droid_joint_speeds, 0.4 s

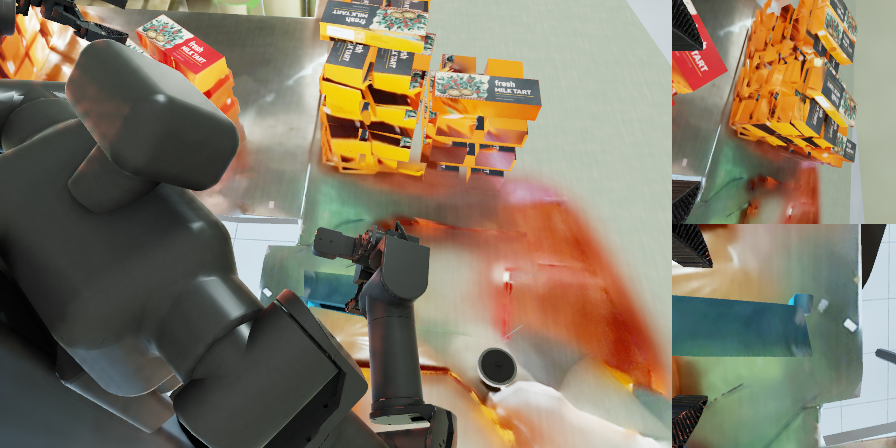R joints -16 -29 46 -106 46 10 81, 322 -44 129, -5 29 -95, 80 58 14, 105. L joints 30 37 77 -122 13 49 -92, 269 541 489, 71 -41 -57, -51 -86 -2, 105. Camera -30 -362 1115, 37 39 -85, 73 -68 0

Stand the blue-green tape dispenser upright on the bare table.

[0.02, 0.04, 0.02, 0.14, -0.01, -0.05, -0.12, 0.00, 0.00, 0.00, 0.00, 0.00, 0.00, 0.00, 0.00, 0.00]
